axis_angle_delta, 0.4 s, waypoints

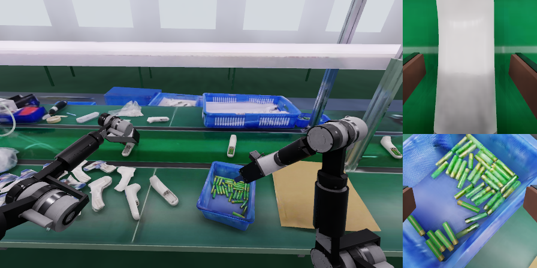R 594 -155 162, 50 29 -82, 50 -87 0, 74. L 965 371 23, 61 0 -79, -1 -100 -1, 59. Base. Camera 129 -2 601, 85 0 -52, 1 -100 2

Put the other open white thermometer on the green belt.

right position: 0.0 0.0 0.0; rotation: 0.10 -0.62 0.78 0.1
left position: -0.7 -0.1 1.2; rotation: -0.41 0.91 0.10 0.2; gripper: 5.9
